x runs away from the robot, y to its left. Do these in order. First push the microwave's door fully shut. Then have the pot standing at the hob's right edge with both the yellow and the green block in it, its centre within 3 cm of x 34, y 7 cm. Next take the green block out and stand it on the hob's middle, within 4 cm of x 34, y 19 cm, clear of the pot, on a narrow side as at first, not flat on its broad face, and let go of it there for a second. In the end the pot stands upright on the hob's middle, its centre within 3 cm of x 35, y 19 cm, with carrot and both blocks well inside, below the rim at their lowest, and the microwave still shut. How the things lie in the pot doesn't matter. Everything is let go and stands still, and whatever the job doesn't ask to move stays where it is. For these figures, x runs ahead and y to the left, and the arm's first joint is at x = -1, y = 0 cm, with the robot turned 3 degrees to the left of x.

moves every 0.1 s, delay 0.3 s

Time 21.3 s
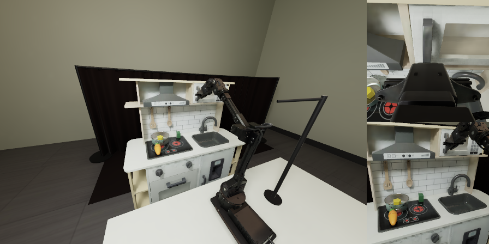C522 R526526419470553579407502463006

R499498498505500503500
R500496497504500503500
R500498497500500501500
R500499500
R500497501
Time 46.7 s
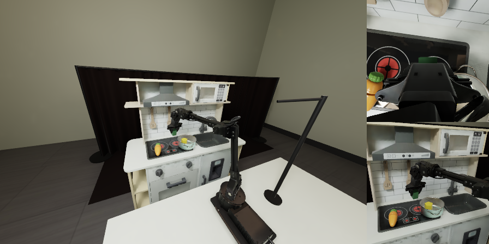C522 R489580407479591536416502447026

R541497488496476497490
R535497490497479498490
R530497492497483499490
R521497494498489499490
R514498496498494500490
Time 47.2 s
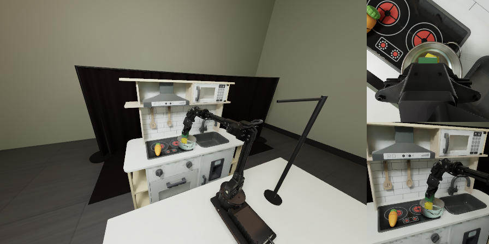C522 R507580400472594516451500413026

R507499500500497500490
R503500504501500499490
R501500503
hold
hold
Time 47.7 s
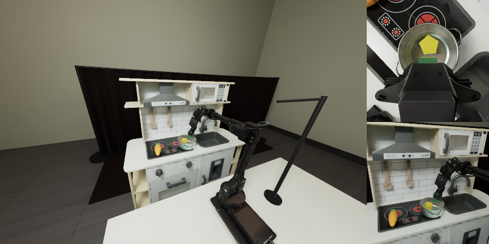C522 R514579399471595510465499406026

hold
R501510501
R500519502499500501490
R500525502
R500527502
R494525498
R488522496499499500490
R487519496
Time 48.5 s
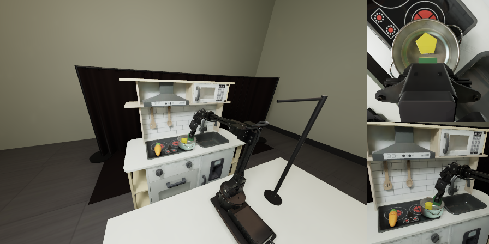C522 R515586400471595511465500406026

R487519497
R491516497
R494512497
R497504498499499500514
R499499499500500500512
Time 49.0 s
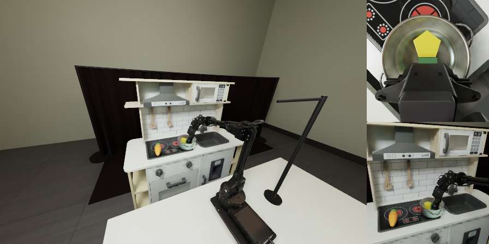C522 R512595400471595511465501406026

R498499498500500500513
R498500498
R498500498
R498501498
R498501498
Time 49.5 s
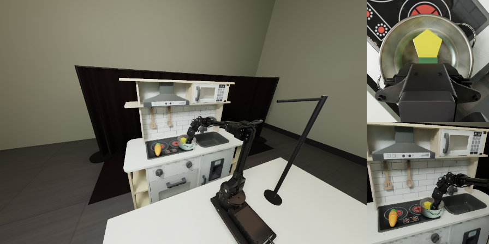C522 R512596400471595511465501406038

R498500498
R497489497
R496478496
R498473497501499500500
R498469499
R498477498
R497485498
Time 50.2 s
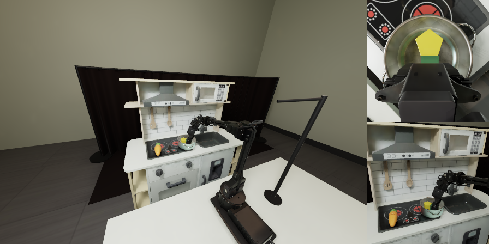C522 R512593400472596509465499406039

R497495499
R496501500499500501500
R497502499
R497501498
R498499499
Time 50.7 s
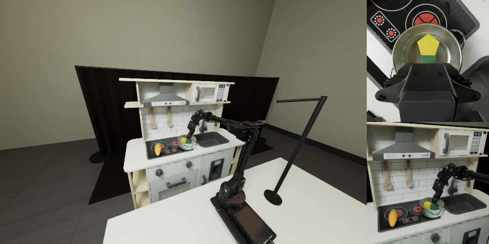C522 R512586400472595511466501406039

R498500499
R497499498
R498500498
R498500499
R497500499
R498500498
R498499498
R498500499
R497500499
R498500498
R498500498
R498500498
R498499499
R497499499
R497500499
hold
R498500499
R498500499
R498500499
R498500499
R498500499
hold
R498511499499500497500
R497522499498499494500
R496527500497499493500
R498531499496499493500
R498524499497499495500
R498517499498499496500
R500506501500500499487
